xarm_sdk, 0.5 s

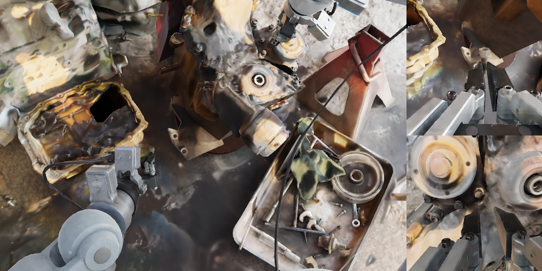R 594 -324 405, 18 19 -96, -76 65 -2, 17. L 458 -1 320, 62 -45 -65, -40 -89 23, 6. Camera 104 6 1195, 38 -13 -92, -33 -94 0
right.set_servo_cartesian([594.0, -324.1, 404.9, -178.9, 15.4, -130.0])
right.set_gripper_position(144)
left.set_servo_cartesian([458.2, -1.3, 320.4, 160.6, -46.8, -10.0])
left.set_gripper_position(47)

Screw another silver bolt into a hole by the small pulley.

right.set_servo_cartesian([571.0, -288.7, 451.6, -175.6, 14.6, -113.2])
right.set_gripper_position(140)
left.set_servo_cartesian([478.4, -63.2, 386.9, 170.8, -60.4, -25.5])
left.set_gripper_position(0)
